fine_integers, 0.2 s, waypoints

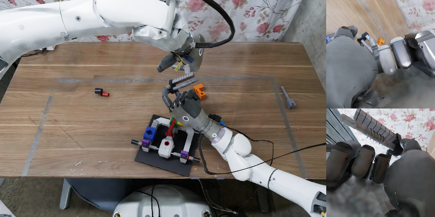R 536 -40 216, 98 20 4, 16 -63 -76, 25, tips -50 -136 238, -50 -172 239, -18 -133 140, 0 -134 138, 15 -145 126. L 511 -18 357, 54 52 -66, 46 -84 -29, 31, tips -62 144 219, -63 185 220, -27 150 121, -12 153 121, 8 162 108. Camera 32 1 866, 55 -1 -84, -1 -100 0
53603,-3976,21593,-16831,5828,-16004,2527,-5037,-13626,23817,-4963,-17168,23850,-1813,-13342,13952,35,-13378,13767,1498,-14455,12583,51109,-1786,35713,-24665,-4734,-9487,3082,-6224,14387,21903,-6334,18501,21976,-2740,14972,12091,-1172,15279,12083,766,16232,10822

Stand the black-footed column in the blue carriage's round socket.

53327,-1914,22706,-17258,3929,-16467,0,-5034,-13626,23817,-4943,-17121,23834,-1815,-13345,13947,34,-13378,13766,1494,-14465,12576,51069,-1784,35713,-24673,-4733,-9505,3114,-6226,14386,21903,-6335,18502,21976,-2743,14977,12082,-1169,15273,12092,766,16232,10822
